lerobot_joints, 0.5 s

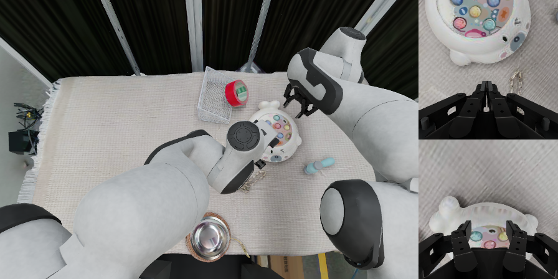R joints -5 44 1 -80 7 114 -9, 688 -269 94, -16 14 -98, -69 -72 1, 51. L joints -25 20 -10 -128 0 163 -36, 488 -112 99, 17 -20 -97, -69 -72 2, 2. Camera 249 5 859, 35 4 -93, 9 -100 -1
{"right_j1.pos": -4.9, "right_j2.pos": 44.2, "right_j3.pos": 1.4, "right_j4.pos": -79.8, "right_j5.pos": 7.2, "right_j6.pos": 114.3, "right_j7.pos": -8.8, "right_grip.pos": 60, "left_j1.pos": -25.4, "left_j2.pos": 20.4, "left_j3.pos": -10.1, "left_j4.pos": -128.3, "left_j5.pos": 0.2, "left_j6.pos": 163.1, "left_j7.pos": -36.4, "left_grip.pos": 3}

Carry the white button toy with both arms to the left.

{"right_j1.pos": -5.6, "right_j2.pos": 51.4, "right_j3.pos": 1.4, "right_j4.pos": -68.7, "right_j5.pos": 6.4, "right_j6.pos": 110.0, "right_j7.pos": -10.3, "right_grip.pos": 60, "left_j1.pos": -29.1, "left_j2.pos": 24.4, "left_j3.pos": -6.4, "left_j4.pos": -124.0, "left_j5.pos": 3.4, "left_j6.pos": 163.0, "left_j7.pos": -40.7, "left_grip.pos": 2}
